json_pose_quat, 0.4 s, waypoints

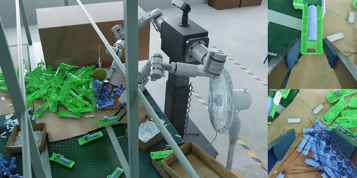R 546 -77 115, 47 33 -81, 56 -83 -1, 72. L 512 115 48, 64 2 -77, 22 -96 17, 41. Camera 912 1537 1289, -28 -78 -56, -94 34 0
{"right": {"position": [0.546, -0.077, 0.115], "rotation": [0.095, -0.910, -0.280, -0.290], "gripper": 0.072}, "left": {"position": [0.512, 0.115, 0.048], "rotation": [0.040, 0.930, 0.135, 0.340], "gripper": 0.041}}

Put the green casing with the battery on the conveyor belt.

{"right": {"rotation": [0.095, -0.911, -0.279, -0.290]}, "left": {"position": [0.555, 0.161, 0.039], "rotation": [0.012, 0.922, 0.147, 0.358], "gripper": 0.000}}
